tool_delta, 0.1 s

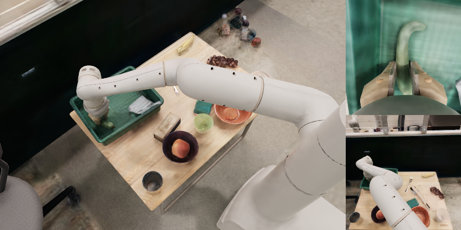R -312 1067 602, -4 100 1, 70 2 72, 27. Camera 1088, 0 86 51, 100 0 0

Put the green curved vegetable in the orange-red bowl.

R500500498500500500473
